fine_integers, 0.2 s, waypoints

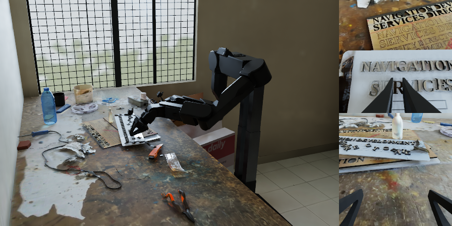R 441 -244 43, 93 -1 -37, -1 -100 1, 99. L 642 14 37, 68 -10 -72, -13 -99 2, 14. Camera 1046 1679 777, -33 -88 -34, -94 35 0
44143,-24417,4295,25939,5,17529,9931,64229,1372,3680,28543,-1762,11420,1369

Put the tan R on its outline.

44142,-24417,4294,25940,5,17528,9928,64235,1408,3688,28522,-1771,11393,2470
